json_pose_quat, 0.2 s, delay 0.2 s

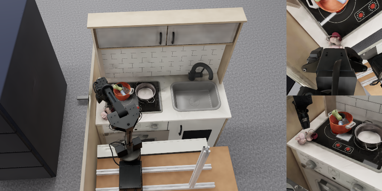R 214 101 81, 1 1 -100, -59 -80 -1, 55. Camera -490 -46 1172, 56 -2 -83, -4 -100 -1
{"arm": {"position": [0.214, 0.101, 0.081], "rotation": [0.006, -0.950, 0.313, -0.003], "gripper": 0.055}}

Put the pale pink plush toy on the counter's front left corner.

{"done": true}
